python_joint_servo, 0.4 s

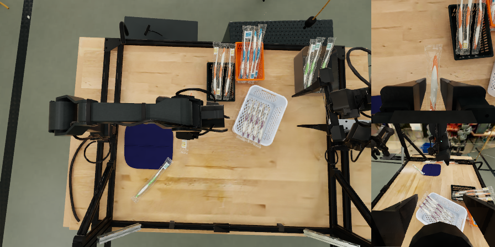R joints -28 58 58 -37 -31 -20, 57 -157 289, -14 84 -52, 99 15 -1, 79. L joints 4 95 80 -69 -21 99, 84 145 177, 37 -9 -93, -8 -99 6, 20. Camera -48 154 873, 10 0 -100, 3 -100 0
right.servo_j([-0.480, 1.011, 1.011, -0.650, -0.544, -0.348])
right.gripper.move(0.079)
left.servo_j([0.074, 1.653, 1.401, -1.200, -0.372, 1.727])
left.gripper.move(0.020)

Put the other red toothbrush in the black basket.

right.gripper.move(0.080)
left.servo_j([0.265, 1.903, 1.657, -1.050, -0.501, 1.953])
left.gripper.move(0.000)
